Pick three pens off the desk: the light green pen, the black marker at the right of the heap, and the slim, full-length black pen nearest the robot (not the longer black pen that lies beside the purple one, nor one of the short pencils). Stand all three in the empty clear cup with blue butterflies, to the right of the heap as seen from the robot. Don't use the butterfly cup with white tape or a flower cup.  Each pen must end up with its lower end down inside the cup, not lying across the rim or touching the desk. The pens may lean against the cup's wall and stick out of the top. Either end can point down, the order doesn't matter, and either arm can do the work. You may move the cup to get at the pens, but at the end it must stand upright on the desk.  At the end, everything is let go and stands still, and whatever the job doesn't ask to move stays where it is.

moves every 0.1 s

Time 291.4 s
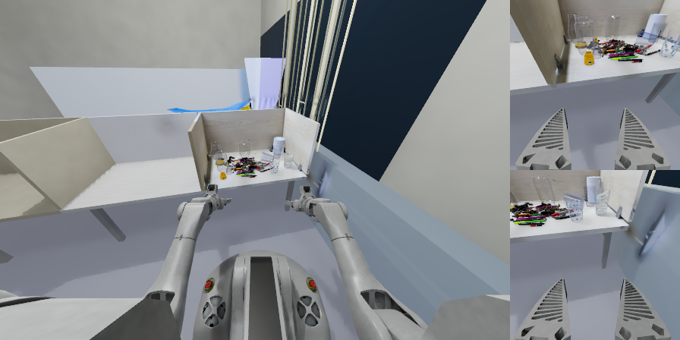C534 R563663412498565576600499503119e557604266 L449661414497566575600498506119e441604264 E500533

R500498500499497497460 L500500496 E498500
R499497499499494494460 L501499492
R500494500498490489460 L502500484500502500500
R501493499497488486460 L502500478
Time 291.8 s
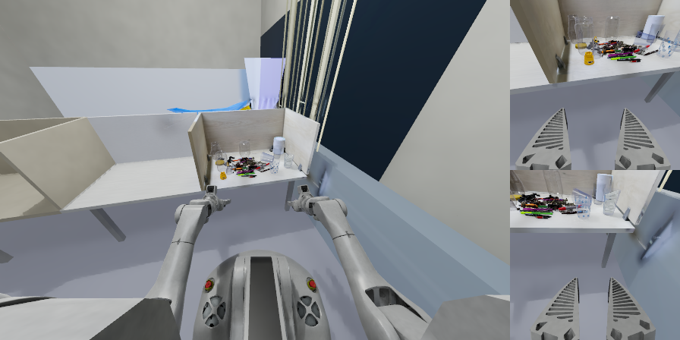C534 R562663411497568574598489514054e562604267 L449660411497565576600498506119e441604260 E500533

R503491500497486484460 L503501466500503500500
R503490500497484483481 L506501458501505499500
R504488500496482480500 L506502453501506499500
R506487501496481479500 L504501454501506500500
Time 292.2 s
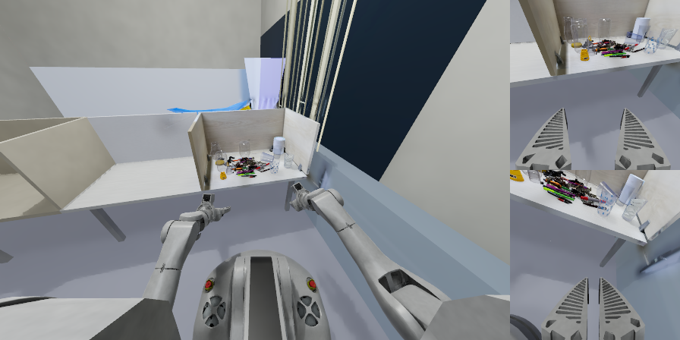C534 R559661409497573569586467539023e576602272 L452659395503564577600497499119e437605244 E500533

R508485503496481479500 L503501452500506500500
R509484503496481479500 L503501450501506500500
R509482504496481480500 L503500449501507500500
R509481505496482480500 L504501448501507499500
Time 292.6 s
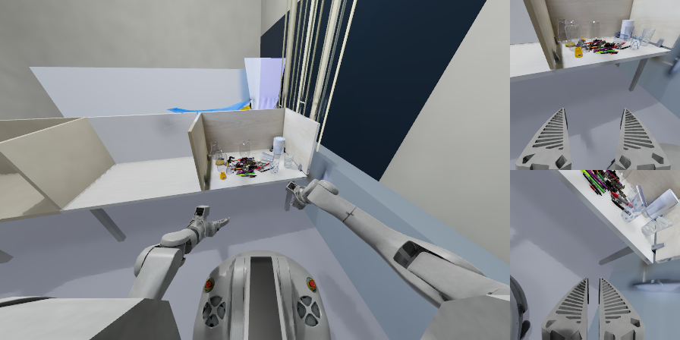C534 R559659406499579561558451565023e591594282 L453658376510562578599497490119e432601225 E500533

R508480506496483481500 L504501449501507499500
R507478508496483482500 L506501449501508500500
R506477508495482481500 L505500451501508500500
R504475509495481481500 L505500452501507499500
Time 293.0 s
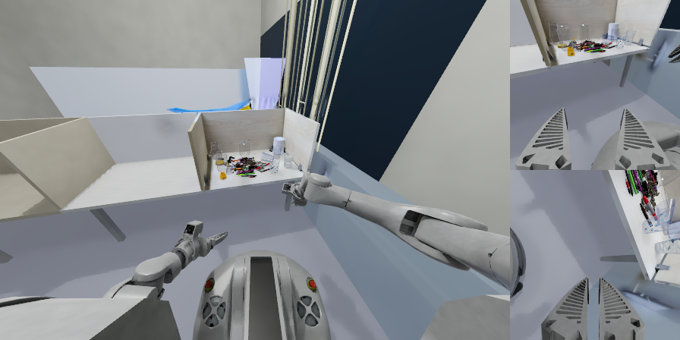C534 R559657404504584554528447580023e600582292 L455657360518560578598496480119e427592208 E500533

R503473511495481482500 L505501451501507499500
R502474510495481483500 L506501449500508499500
R500474509495482484500e501470523 L506500448500508500500
R499476508494482484500e498472522 L506499448501508500500
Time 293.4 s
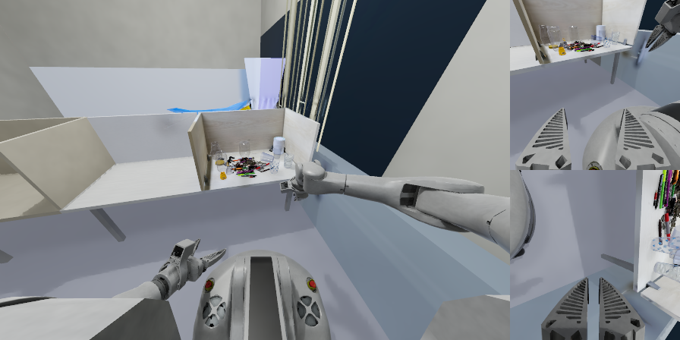C534 R560650404513587547487455588023e603567304 L457656338527558577595496469119e424577191 E500533

R495481503492481484500 L505499448501507499500
R495477504492480484500 L504501448501507499500
R494475504492479485500 L504502450500506499500
R494475503491479485500e493459523 L504502452500505499500
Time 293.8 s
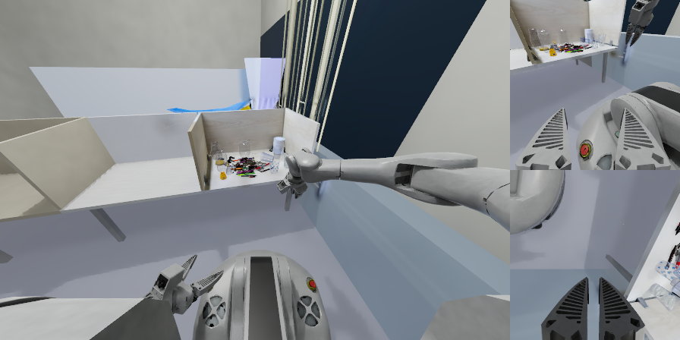C534 R559644403519590540458471586023e602557311 L459655321534556575592496461119e423564181 E500533

R494471501490478487500e494454521 L504500453500505500500
R490460505490477490500 L503500453500505500500
R490460501493484502500 L503501461500504500500
R490463496495492513500 L502502469
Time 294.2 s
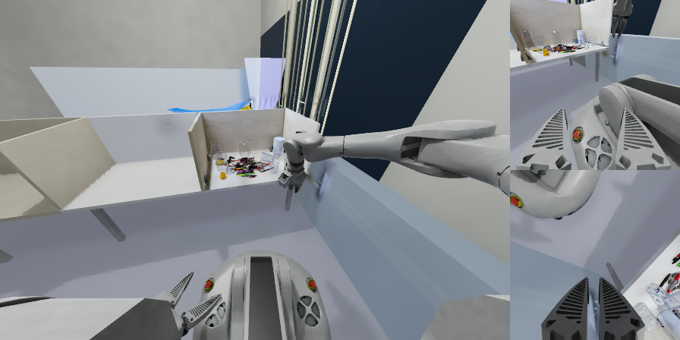C534 R556633401518593532432489572023e602542316 L461655305540555573589496455119e424553175 E500533

R497474498499499512500e524475490 L501501479500501500500
R501487500501502508500e516479493 L500501485
R500489504502501504500 L500501492
R501494503 L500501496
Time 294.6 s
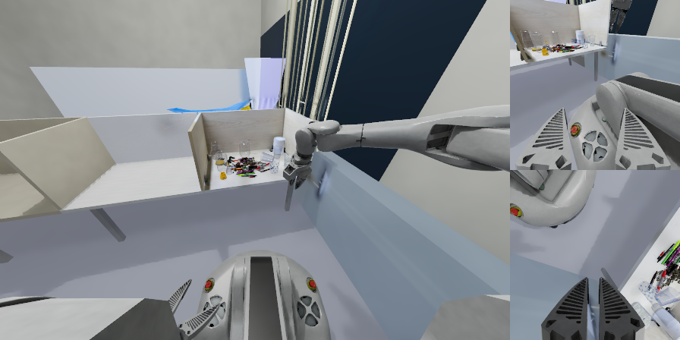C534 R555626400506595532434480572023e609535313 L461655299540555573589496454119e425550174 E500533

L500501498
hold
B504503498
B509506497
B513508497
B516511496
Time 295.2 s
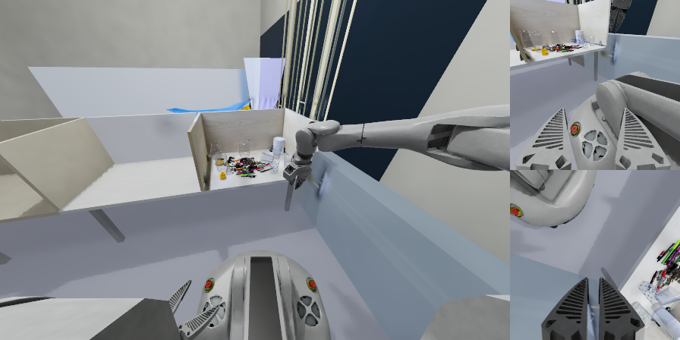C532 R553621404506595532434480572023e607530317 L459650303540555573589496454119e423544178 E500533

B518512496
B518512496
B518513496
B518513496
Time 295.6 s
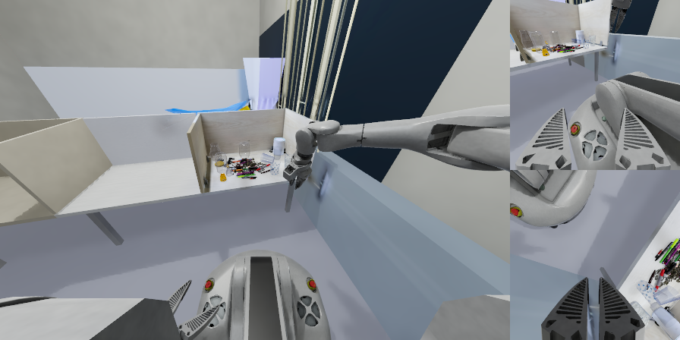C533 R553625401506595532434480572023e607535314 L459654299541555573588496454119e422549174 E500533

B518513496
B518513497
B518512497
B518512496
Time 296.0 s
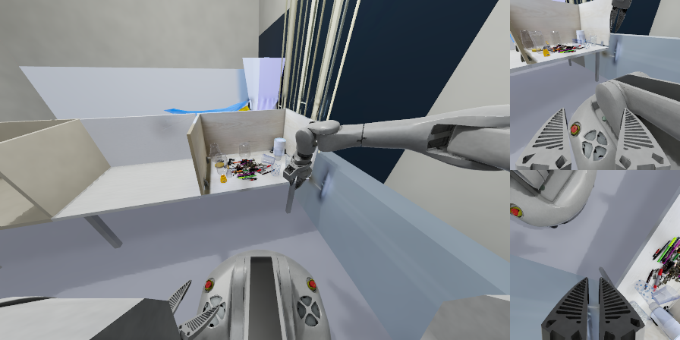C532 R549626400506595532434480572023e602535313 L455655298541555573589496454119e418550173 E500533

B518512496
B519513496
B519513496
B519513496
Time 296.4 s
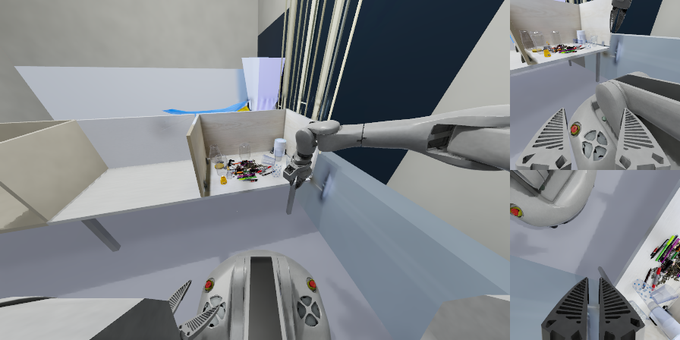C533 R554623398506595532434480572023e608532310 L460652296541555573589496454119e423547171 E500533

B518513496
B518513496
B518513496
B518513496
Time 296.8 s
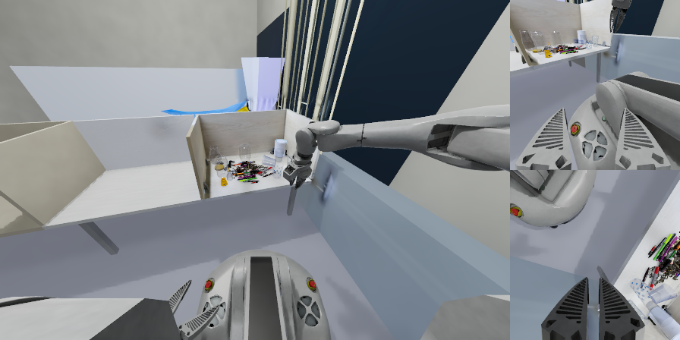C533 R553626397506595531435480573023e606536309 L458655296541555573588496453119e421550172 E500533

B518513497
B518513497
B518513496
B519512496
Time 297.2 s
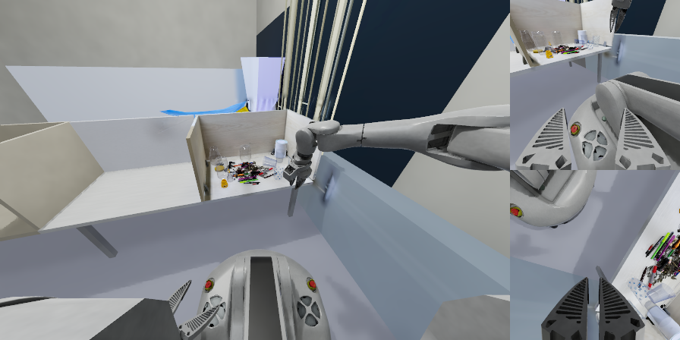C533 R552624398506595532433480572023e607533311 L459653296540555573589496455119e424547170 E500533

B519512496
B519512496
B518513496
B518513496
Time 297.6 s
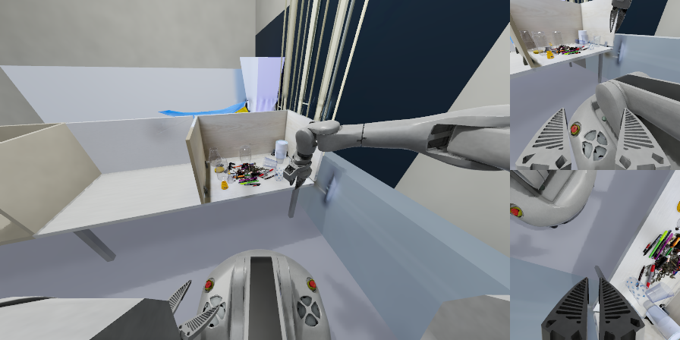C533 R554623399505595532433480571023e609532313 L461652296540555573589496455119e427547171 E500533

B518513496
B518513496
B518513496
B518513497
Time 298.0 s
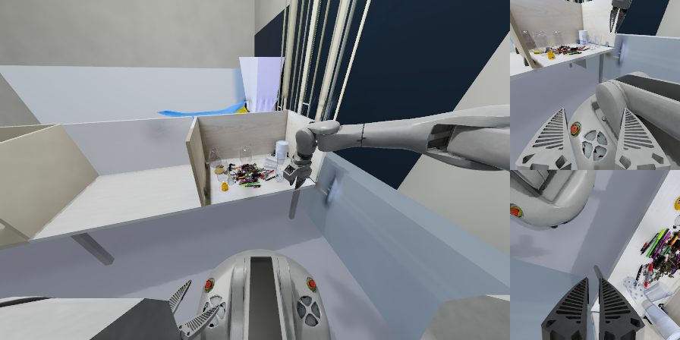C533 R554626398506595532434480572023e607535310 L460655296541555573589496454119e423550171 E500533

B518513497
B518513496
B519513496
B519513496
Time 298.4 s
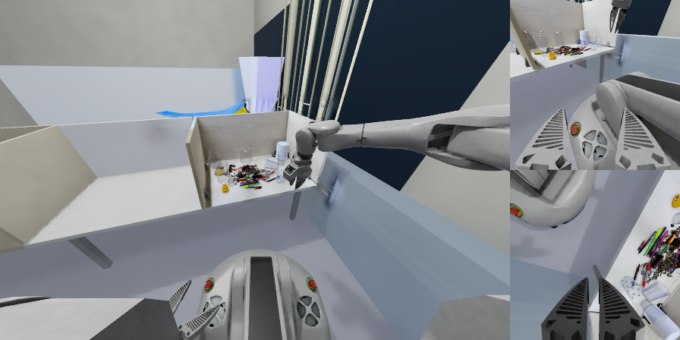C534 R551626395505595532433480571023e606536308 L459655292540555573589496455119e424550167 E500533

B519513496
B518513496
B518512496
B518512496
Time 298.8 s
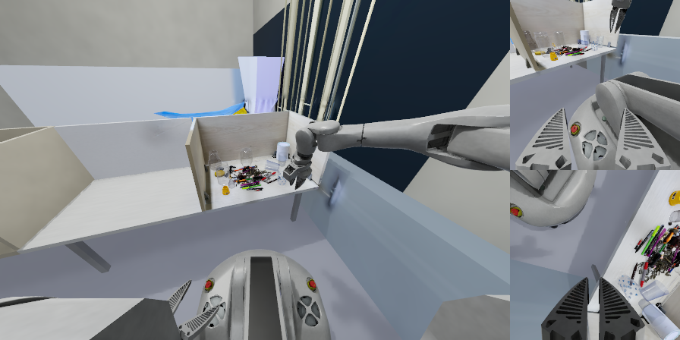C533 R552622400506595532434480572023e605532313 L458651298541555573589496454119e421546174 E500533

B518512496
B518513496
B518513497
B518513497
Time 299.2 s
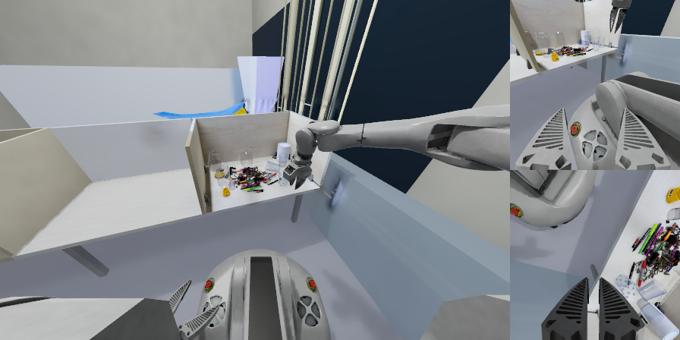C533 R555622399506595532434480572023e608531312 L461651297540555573589496454119e425545172 E500533

B518513496
B518513496
B518513496
B518513496
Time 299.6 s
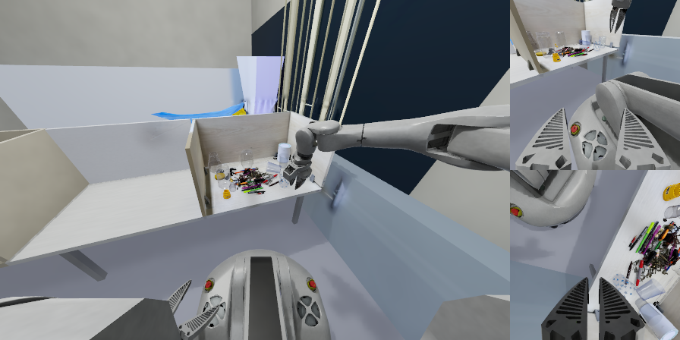C533 R552625398506595532434480572023e606534311 L458654296540555573589496454119e422548171 E500533

B518513496
B519513496
B519513496
B519513496
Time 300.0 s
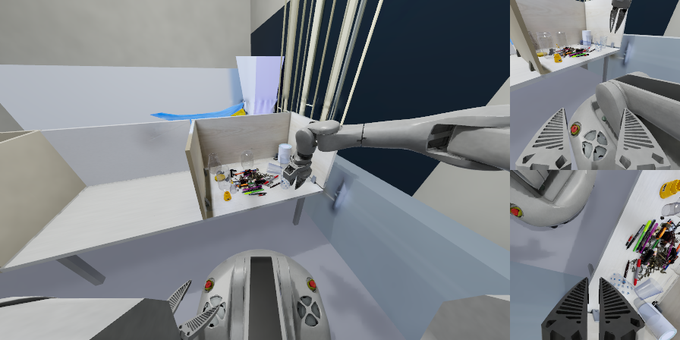C533 R552625398506595532434480573023e606534310 L458654296541555573588496453119e421548171 E500533

B518513496
B518513497
B518512497
B518512496
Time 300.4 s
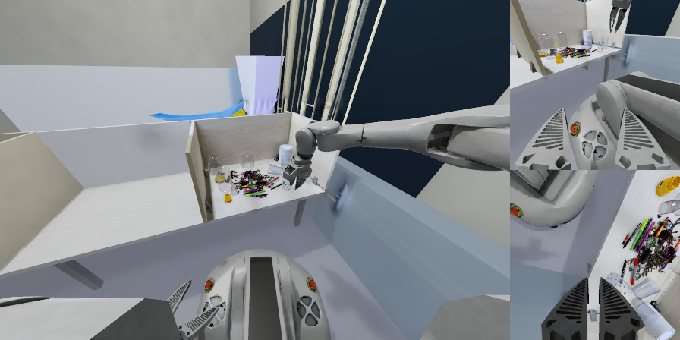C534 R550623399506595531435480573023e603532311 L455652299542555572588496453119e417546174 E500533

B518512496
B518513496
B518513496
B518513496
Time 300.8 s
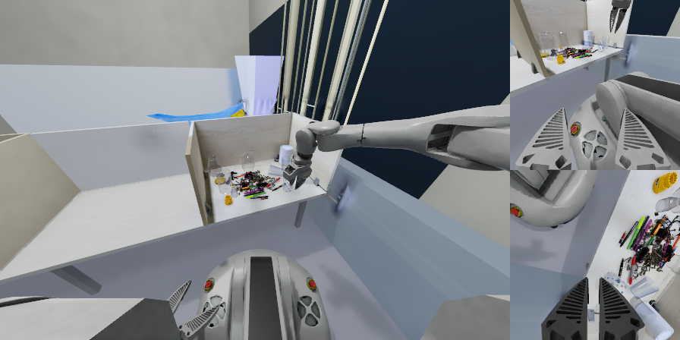C533 R554625398506595532434480573023e607534311 L459654297541555573588496453119e422548172 E500533

B518513496
B518513496
B518513496
B518513496
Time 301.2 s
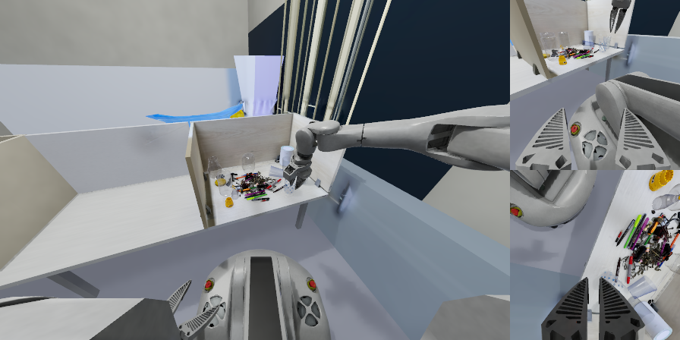C533 R550625401506595531434480573023e604534314 L456654300541555573588496453119e419549175 E500533

B518513497
B518513497
B518513496
B518513496
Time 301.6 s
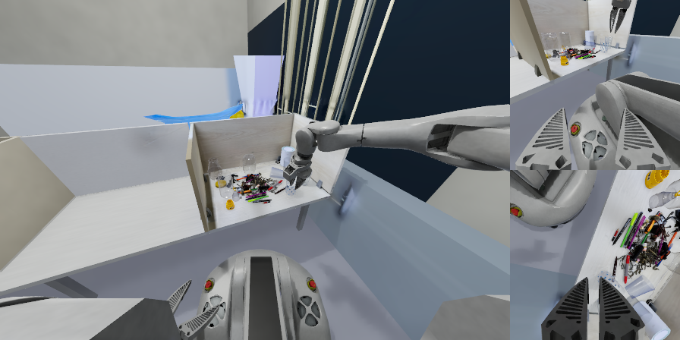C533 R552624399506595532433480572023e607533312 L459653297540555573589496454119e423548172 E500533

B518513496
B518513496
B518513496
B519513496
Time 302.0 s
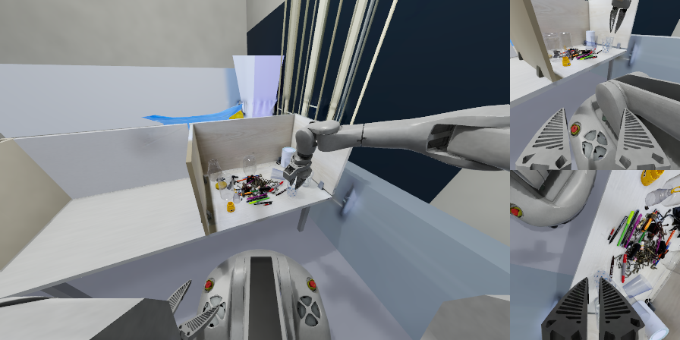C532 R553625399506595531435480573023e605534311 L457654298541555572588496453119e419548174 E500533

B519513496
B519513496
B518513496
B518513497
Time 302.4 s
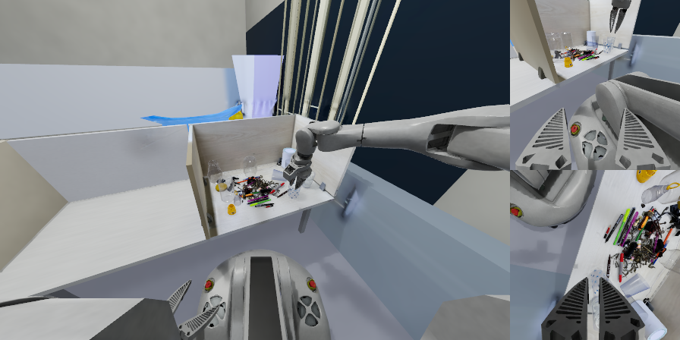C533 R552624399506595532434480572023e606534312 L458653297540555573589496454119e422548172 E500533

B518512497
B518512496
B518512496
B518513496
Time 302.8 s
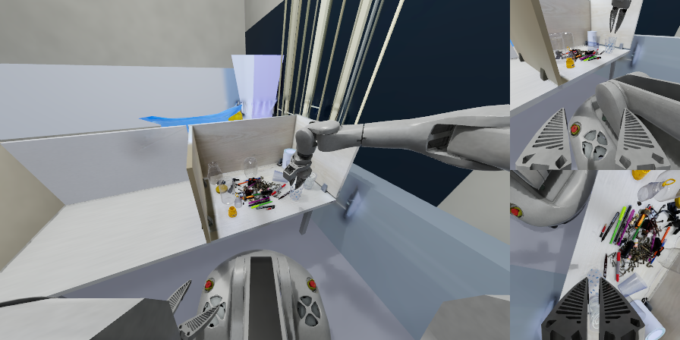C533 R552626396506595532434480572023e606535310 L458655294540555573589496454119e422549169 E500533

B518513496
B518513496
B518513496
B518513496
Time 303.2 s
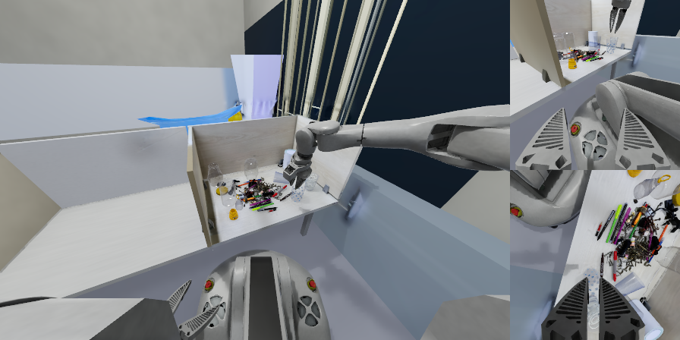C533 R552624395505595532433480571023e607534308 L460653292539555573589496455119e425548167 E500533

B518513496
B518513496
B518513496
B518513497
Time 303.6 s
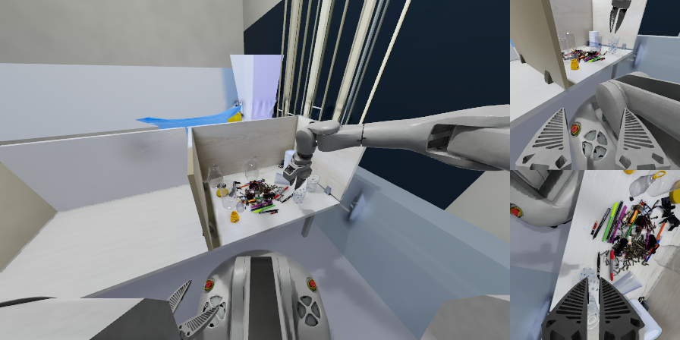C533 R550624399506595532433480572023e604533312 L457653296540555573589496454119e421548171 E500533

B518513496
B518513496
B514510497
B510508498
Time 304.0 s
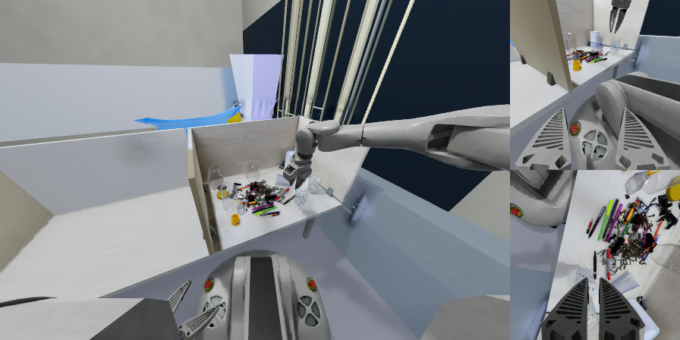C533 R551626398506595531434480573023e604536310 L456655296541555573588496453119e419550171 E500533

B506505499
hold
hold
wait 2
R499491501
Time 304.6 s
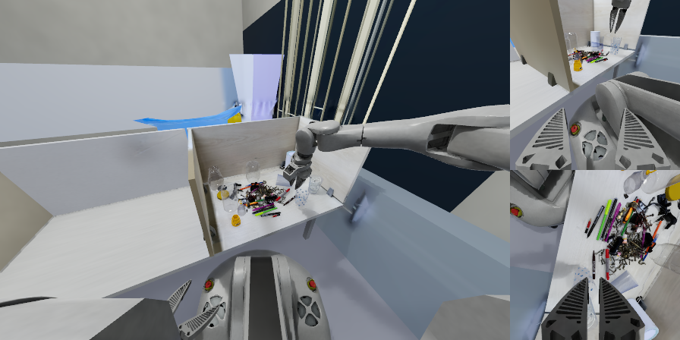C533 R554624398506595532433480572023e608533312 L461653295540555573589496454119e425548170 E500533

R499482502500500499500
R498466509498501494500
R495453516497501489500e464463525
R491497520497500488500e452482527
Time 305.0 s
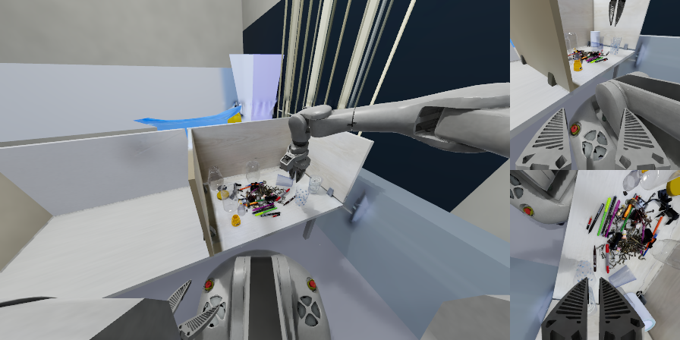C533 R554614401516595528433490574023e600528317 L461653295540555573589496454119e425548170 E500533

R491543522498499487500
R491573511497499490500
R492580504497499494500
R496574500498499497500e467537502
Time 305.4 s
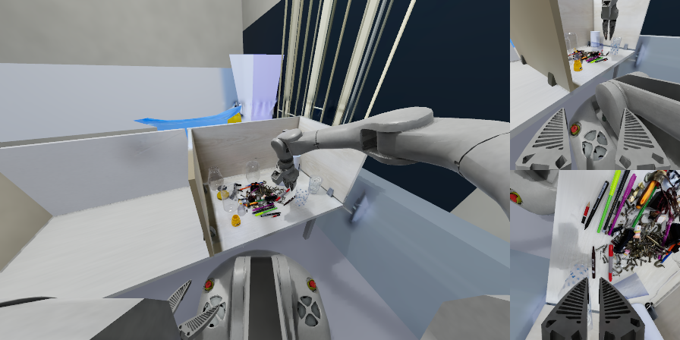C533 R550642406527593525433500574023e578540321 L457655296541555573588496453119e420550171 E500533

R497567499e472534498
R495546500
R497534497
R499518497
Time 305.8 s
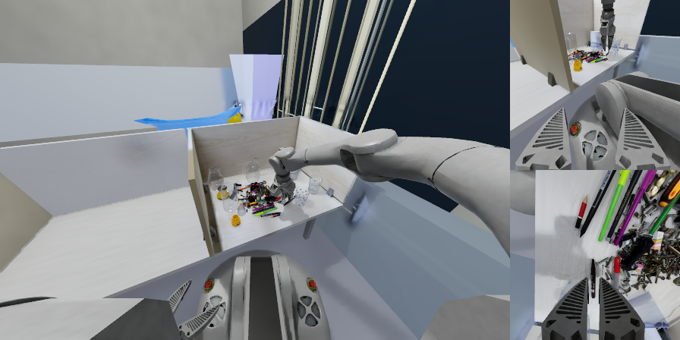C533 R552656407527593525432500573023e575547321 L461653295540555573589496454119e425548170 E500533

R500507498
hold
hold
R500503501
R500505501
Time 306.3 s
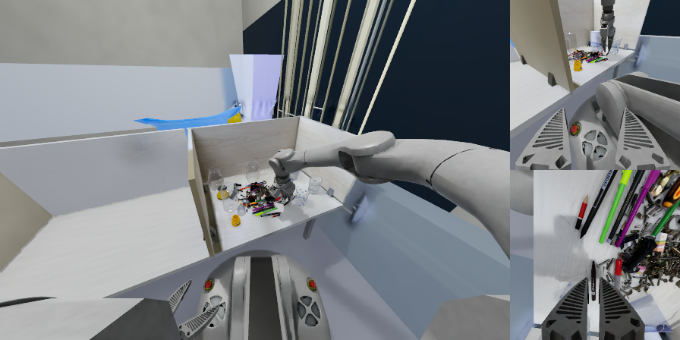C533 R552657407527593525432500573023e575548321 L461653295540555573589496454119e425548170 E500533

R500506500
R500506500
R500506500
R500506499
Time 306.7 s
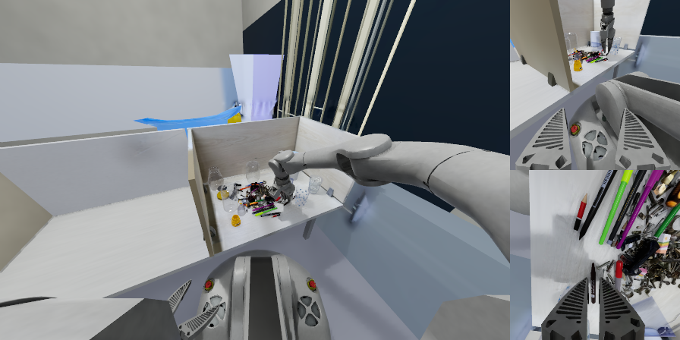C533 R552660407527593525432500573023e574550321 L461653295540555573589496454119e425548170 E500533

R500505499
R501505500e494498501
R501505500e494498501
R497500503
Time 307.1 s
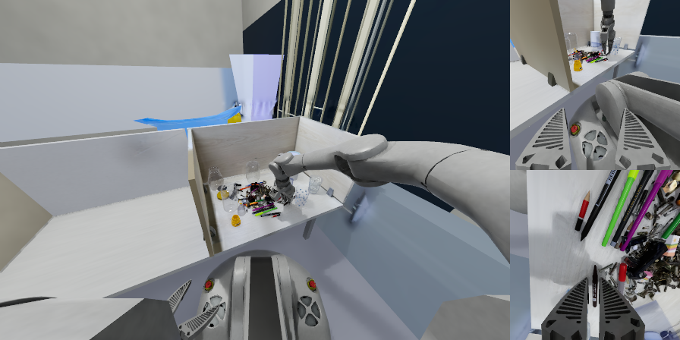C533 R553662407528593525432501573023e573550321 L461653295540555573589496454119e425548170 E500533

R498501502
R498502500
R498504498
R498504499
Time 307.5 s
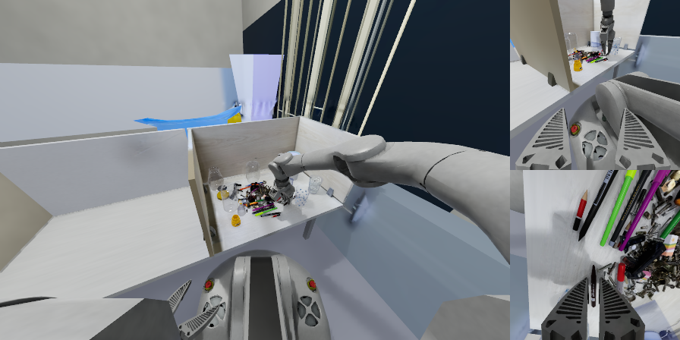C533 R552662407528593525432501573023e572550320 L461653295540555573589496454119e425548170 E500533

R499504499
R499503499
R499503499
R499504499
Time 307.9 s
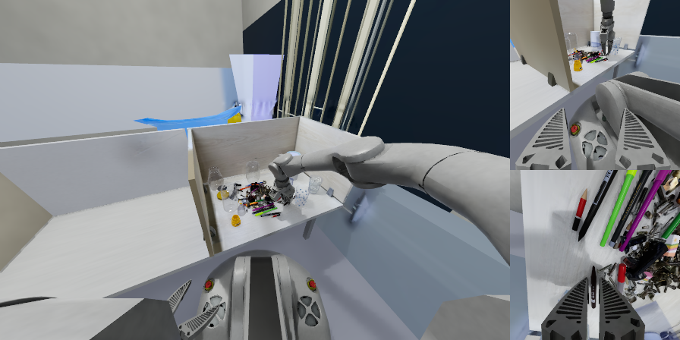C533 R552663407528593525432501573023e572551320 L461653295540555573589496454119e425548170 E500533

R499504499e494499501
R500500500
R500500500
hold
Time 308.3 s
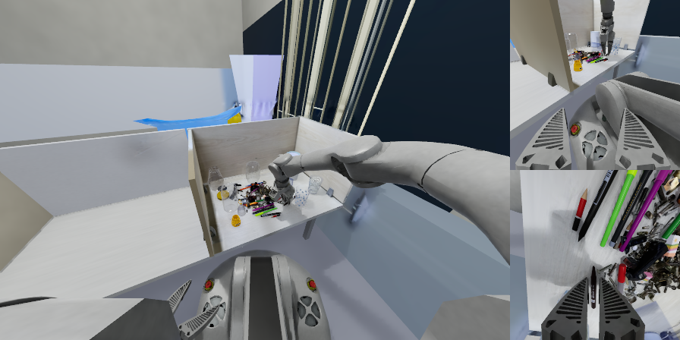C533 R550665407528593525433500574023e567552320 L457655297541555573588496453119e420550171 E500533

hold
R500503499
R500504499
R500504500500500500478
R500504500500500500478
R499503499500500500490
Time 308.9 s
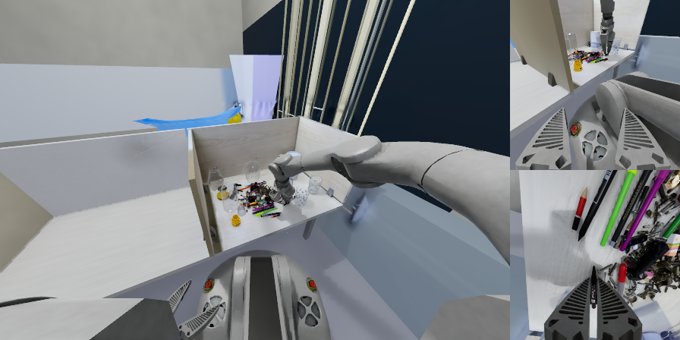C533 R550665407528593525433500574011e567552320 L457655297541555573588496453119e420550171 E500533

R499503499500500500490
R499502499500500500490
R499493499
R499483499
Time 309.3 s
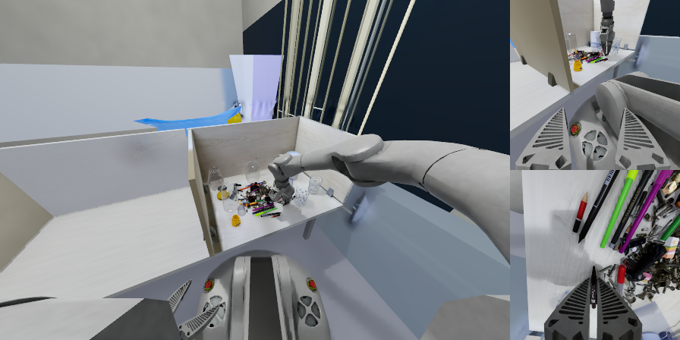C533 R549664406528593525432500574011e569550320 L457655297541555573588496453119e420550171 E500533

R502460501500503502490
R504442501500505505490
R504427505501510512490
R506421505501515517490
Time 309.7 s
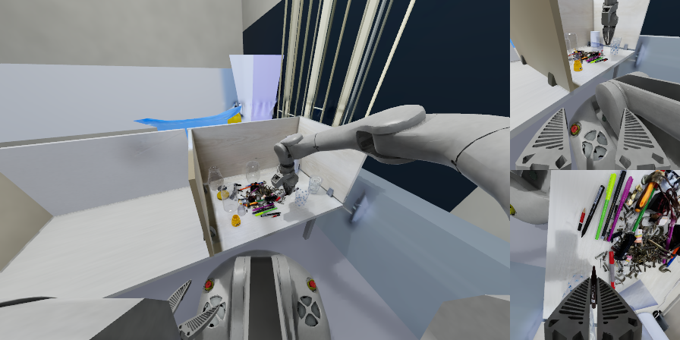C533 R548642405518596522440493580011e581536321 L457655296541555573588496453119e420550171 E500533

R511426506501519521490
R512435505501521523490
R515448504500522524490
R514456503500522524490
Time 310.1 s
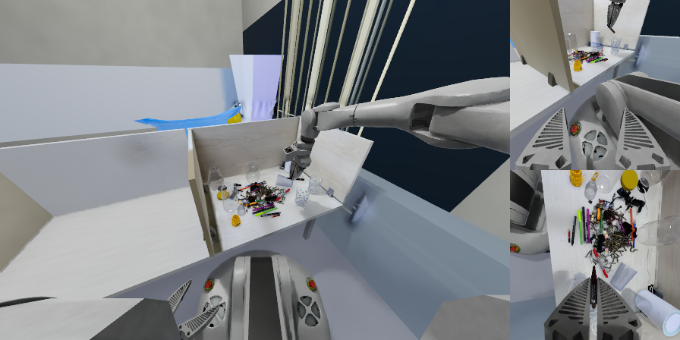C533 R550617406491597521470478593011e598527315 L457655296541555573588496453119e420550171 E500533

R515466504500523525490e537496477
R515472504500523526490e536501474
R516478505501522525490
R515484504500521524490
